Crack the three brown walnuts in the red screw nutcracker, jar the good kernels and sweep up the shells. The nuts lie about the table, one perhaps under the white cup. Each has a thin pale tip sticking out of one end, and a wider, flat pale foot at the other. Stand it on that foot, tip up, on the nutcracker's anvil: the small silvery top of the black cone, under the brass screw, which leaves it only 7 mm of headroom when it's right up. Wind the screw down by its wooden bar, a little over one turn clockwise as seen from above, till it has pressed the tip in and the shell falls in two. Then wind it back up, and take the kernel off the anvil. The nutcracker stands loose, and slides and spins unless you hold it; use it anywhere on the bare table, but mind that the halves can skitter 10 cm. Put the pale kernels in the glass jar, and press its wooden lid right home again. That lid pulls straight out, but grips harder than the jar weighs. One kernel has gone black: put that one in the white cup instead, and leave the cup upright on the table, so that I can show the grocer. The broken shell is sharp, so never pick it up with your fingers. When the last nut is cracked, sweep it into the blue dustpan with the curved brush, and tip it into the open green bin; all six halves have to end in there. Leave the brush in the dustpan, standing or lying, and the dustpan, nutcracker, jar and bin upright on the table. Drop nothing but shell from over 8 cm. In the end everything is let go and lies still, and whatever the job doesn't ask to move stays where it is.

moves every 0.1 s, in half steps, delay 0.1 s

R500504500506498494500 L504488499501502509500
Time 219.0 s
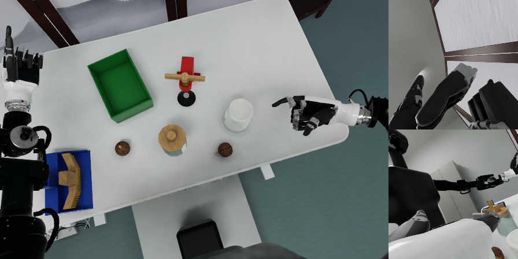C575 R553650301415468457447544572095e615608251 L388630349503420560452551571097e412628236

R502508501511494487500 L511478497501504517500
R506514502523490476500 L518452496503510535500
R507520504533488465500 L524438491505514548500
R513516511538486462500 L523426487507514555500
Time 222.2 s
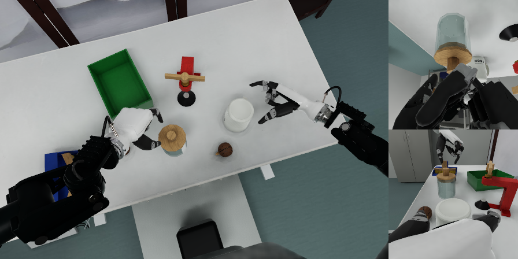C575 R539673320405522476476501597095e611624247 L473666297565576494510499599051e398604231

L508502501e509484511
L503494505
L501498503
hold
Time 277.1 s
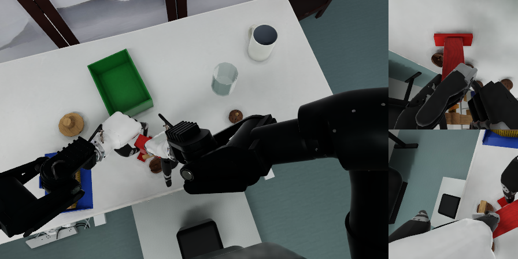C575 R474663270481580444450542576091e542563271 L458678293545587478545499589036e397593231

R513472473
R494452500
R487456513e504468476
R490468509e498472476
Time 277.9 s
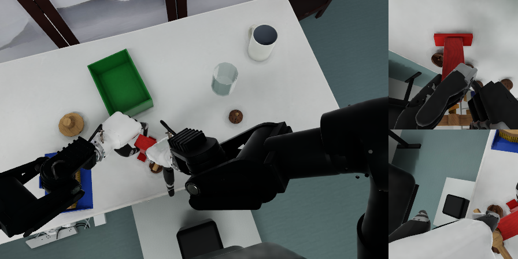C575 R475655268481580444450542576091e544556266 L458678293545587478545499589036e397593231

R496498501
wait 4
R513488504
R528476511
R560448529502500501496
R584428539
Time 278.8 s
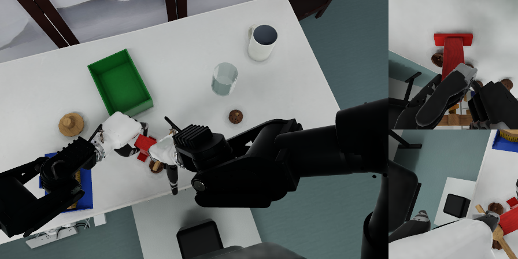C575 R479651269482580443449542575091e549554265 L458678293545587478545499589036e397593231

R594412546501502503495e617458459
R596408547e620468452
R587410548503500509492
R582420551502500513493
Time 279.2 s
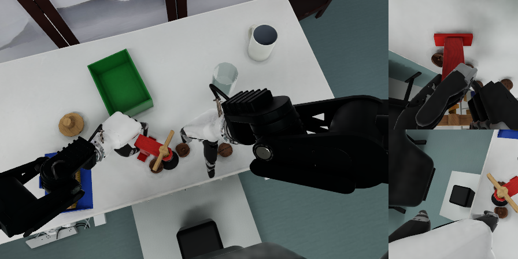C575 R499636277483580443449542575085e571548259 L458678293545587478545499589036e397593231

R566444562497498522482
R549462575496494532485
R531502572492494537482
R511528567490494541487
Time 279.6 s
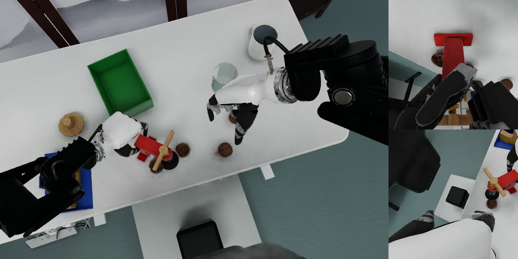C575 R511626292471575441436531570057e590556259 L458678293545587478545499589036e397593231

R487570540491494533492
R470602520492496525500
R453622495491492520500
R447632489492494516500
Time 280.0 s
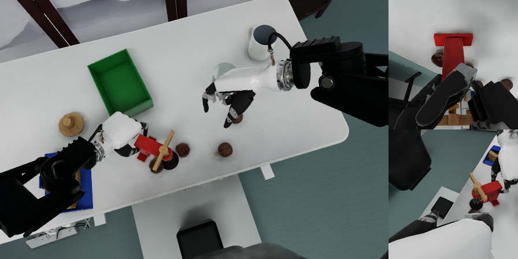C575 R504641299458565437427517566048e589570269 L458678293545587478545499589036e397593231

R445638482492494516500e455600565
R443638481492492516500e454618556
R448644480490492516500
R446640480492492516500
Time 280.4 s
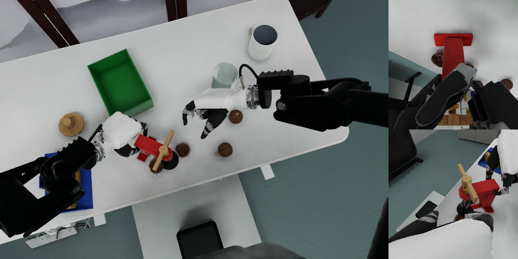C575 R492667298452558434422507562048e579590279 L458678293545587478545499589036e397593231

R448624478493494515500
R453612478494494513500
R466578482495494509500e467598487
R477550486496496505500e484570484
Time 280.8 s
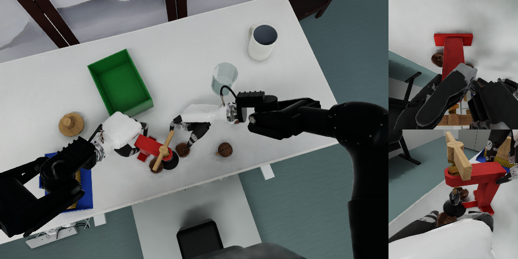C575 R483685296450552431419501559048e570609282 L458678293545587478545499589036e397593231

R496530492
R501514492
hold
hold
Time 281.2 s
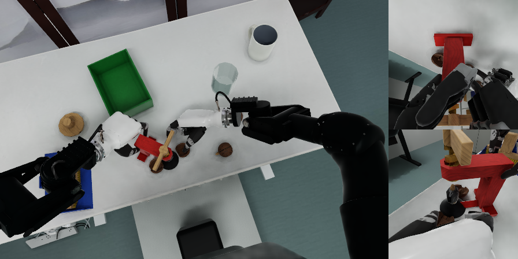C575 R482690295450550429419501559048e568617280 L458678293545587478545499589036e397593231

hold
R486502478
R474502458
R472498457
R477498467
R484498478e506508496
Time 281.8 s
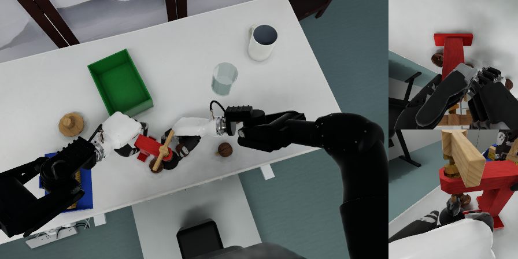C575 R477690289450550429419501559048e568617280 L458678293545587478545499589036e397593231

R489498484e508510496
R501506492
R503504497
R502500501500502500463
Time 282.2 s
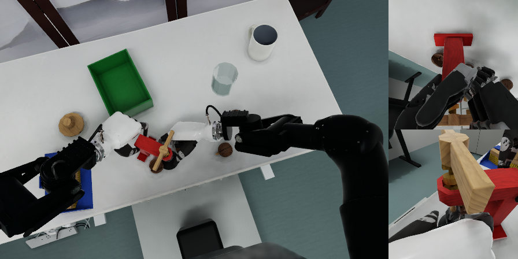C575 R475690286450550429419501558048e568618280 L458678293545587478545499589036e397593231

R502500501500502500463
R502500501500500500490
R499500502500500500492
R500500500500500500492
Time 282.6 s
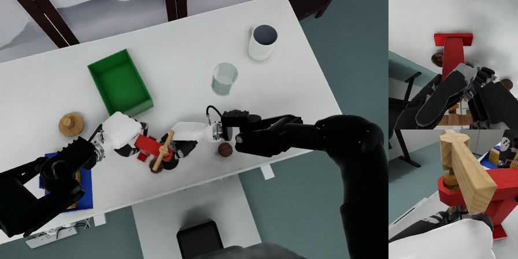C575 R476690286449550430419501559022e568618280 L458678293545587478545500589036e397593231

R500500500500500500492
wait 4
R500494500
R500488500
R517488525
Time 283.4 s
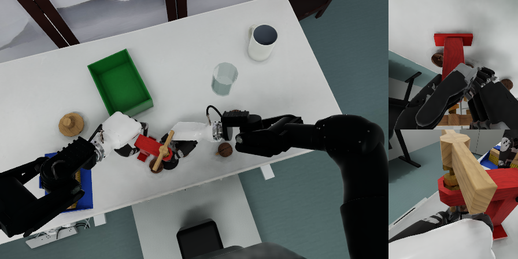C575 R475689285450550429419501559022e569617280 L458678293545587478545500589036e397593231

R535492552
R549488573506506496490
R553478575507510492490
R566460587513520485490e557454500
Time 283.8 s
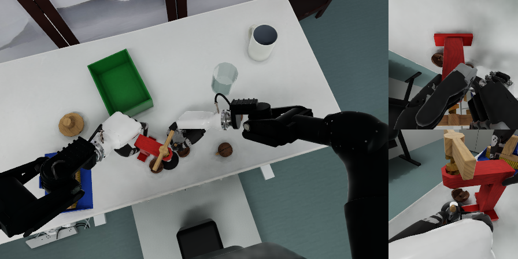C575 R482687295449551431420502560022e572614280 L458678293545587478545500589036e397593231

R577446598519526481490e569436496
R587440599520528479490
R585438600520530477490
R580436601520530479490
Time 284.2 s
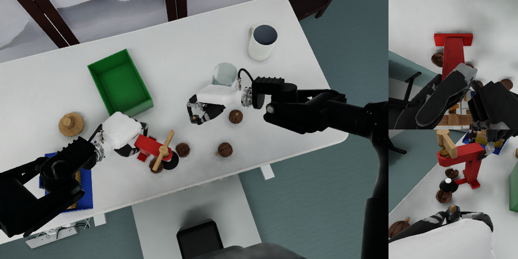C575 R500676316447568450435504576022e584601279 L458678293545587478545500589036e397593231

R579436598520528479490
R581446599520528479490
R578454600520528479490
R582472601520528477490
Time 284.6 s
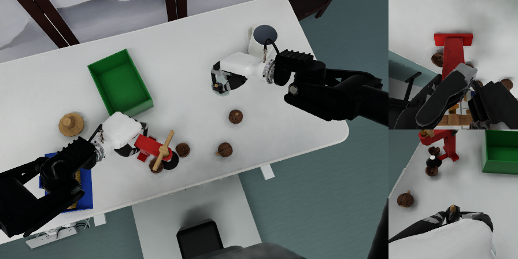C575 R514667334449580468450503586022e589592277 L458678293545587478545500589036e397593231

R582484601521528475490
R584498602521530475490
R580508601520530477490
R579514598520530477490
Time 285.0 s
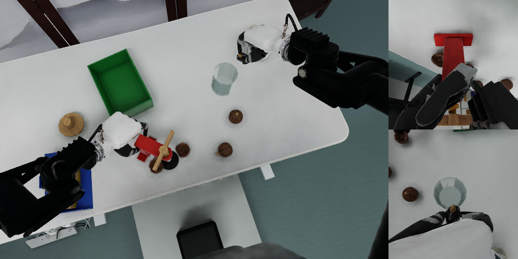C575 R531664355460591491470496595022e587590278 L458678293545587478545500589036e397593231

R579520598518528477490
R568518586516524478490
R559518575515522480490
R537514548509514486490e465542509
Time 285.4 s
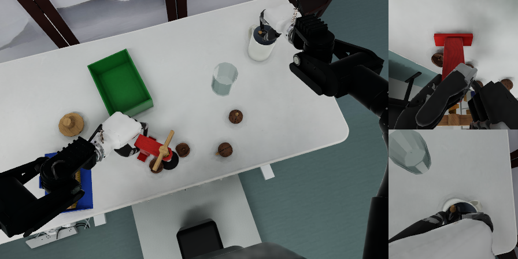C575 R548667375476596511489486598022e580596281 L458678293545587478545500589036e397593231

R520512528504508493490
R509512510
R502506501
hold
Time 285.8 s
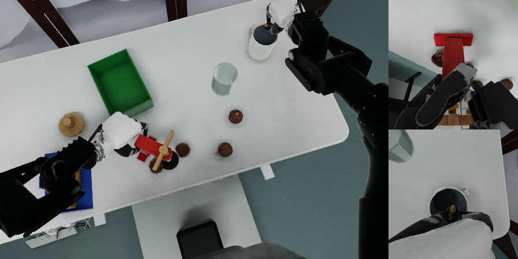C575 R552668380481597516493483598022e575602282 L458678293545587478545500589036e397593231

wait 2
R502522501
R501542503
R499552497
R497550497
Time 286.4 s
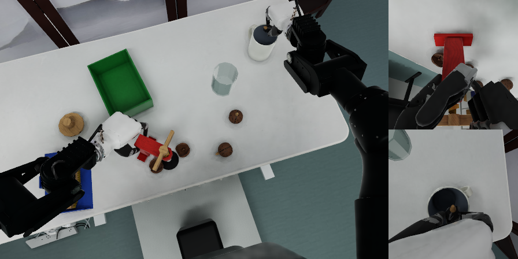C575 R553673381481597516493483598022e573605282 L458678293545587478545500589036e397593231

R499548497
R497548497
R495532496500500500514
R494514498500500500514
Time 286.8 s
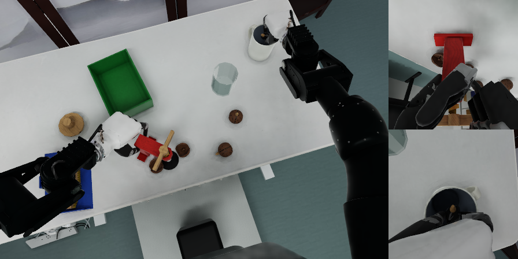C575 R553682381481597516493483598022e568612281 L458678293545587478545500589036e397593231

R497502501500500500509
R498500499500500500505
R498500499500500500505
hold
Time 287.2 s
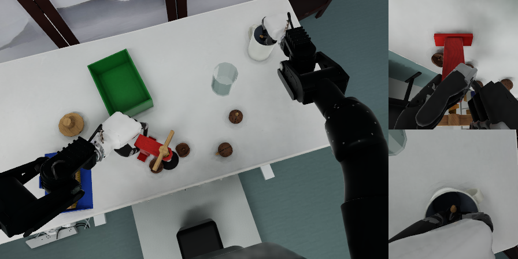C575 R552682381482597516493483598024e567614281 L458678293545587478545500589036e397593231

hold
hold
hold
hold
R500500500500500500516
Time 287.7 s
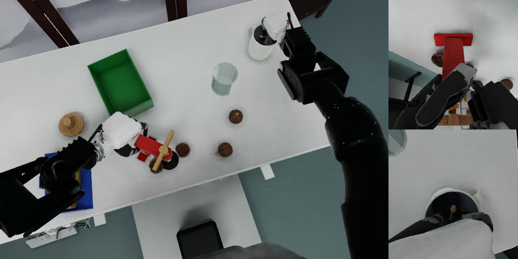C575 R552682381481597516493483598024e567614281 L458678293545587478545500589036e397593231

R500500500500500500516
R500500500500500500515
R500500500500500500515
R500500500500500500515
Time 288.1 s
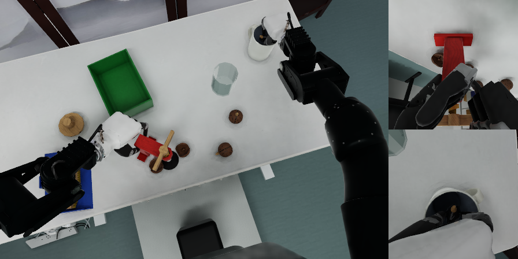C575 R552682381481597516493483598024e567614281 L458678293545587478545500589036e397593231

R500500500500500500515
R500500500500500500515
R500500500500500500515
R500500500500500500515
R500500500500500500515
R500500500500500500515
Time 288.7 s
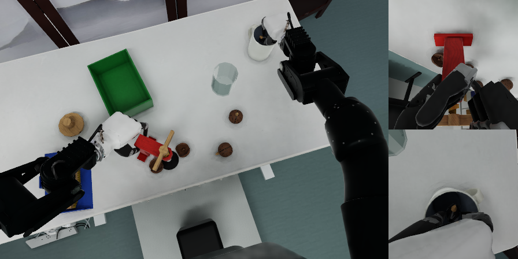C575 R552682381481597516493483598024e567614281 L458678293545587478545500589036e397593231

R500500500500500500515
R500500500500500500515
R500500500500500500515
R500498500500500500496 L494498500501492498490
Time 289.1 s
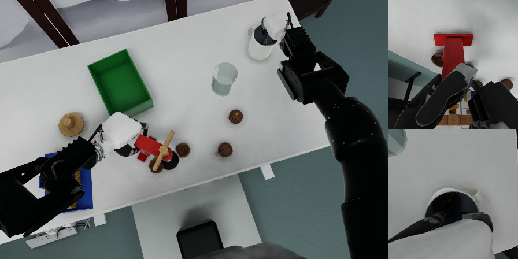C575 R552682381481597516493483598024e568613281 L458678293545587478545500589036e397593230

R500494500 L487496500501484498490
R500464500 L482496502503474499490
R501432503 L482496504503468499490
R508430477498496506500 L484496505501468498490
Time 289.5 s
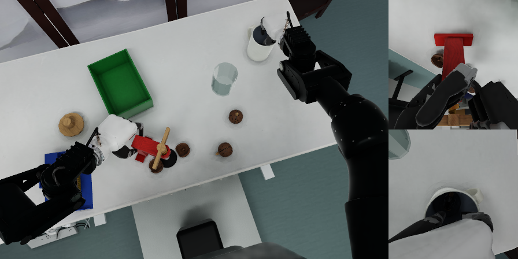C575 R551677380481597514493484598024e573607281 L455678293548587486529499596036e396593229

R507448448493492508500 L485496506501470498490
R510470413485488512509 L488496504503470499490
R508480393482484515509 L488496504503468499490
R503490385479480518513 L492496504501470498490
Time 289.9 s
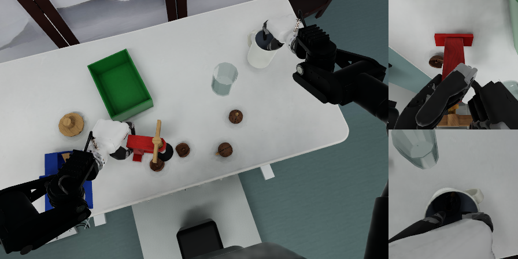C575 R550672365473596504485492599024e586596278 L451678293549587496509499600036e395594229

R494490386478480520513 L497498503501474498490
R483492387476478521522 L499500502503484499490e517484518
R474494388474476521522 L499502502502494501490e518480516
R471498391474476521530
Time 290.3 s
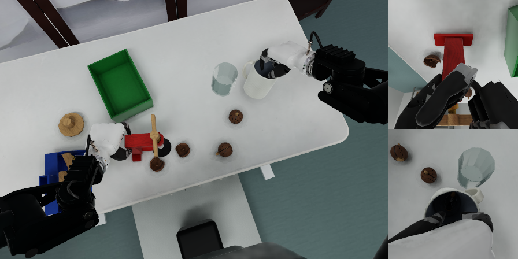C575 R546671341460590481468506595024e599590270 L450678293550586505493499600036e397593231

R466500394473476523530
R463528422473476523534
R460554451473476523534 Le518476515
R463576479475478517534 Le522470516
